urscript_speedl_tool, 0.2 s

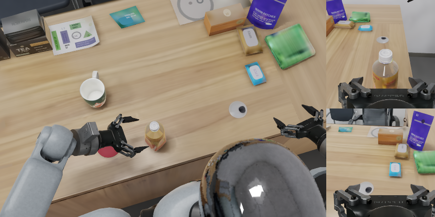R 392 1103 404, -35 59 73, 91 2 42, 102. L -63 1142 343, 76 58 29, 35 1 -94, 94. Camera 1288, 0 94 35, 100 0 0

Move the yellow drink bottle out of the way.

speedl(in_tool([0.000, 0.000, 0.000, 0.00, 0.00, 0.00]), a=5) # right
rq_move(0) # right
speedl(in_tool([-0.002, -0.004, 0.145, 0.03, -0.01, 0.02]), a=5) # left
rq_move(26) # left
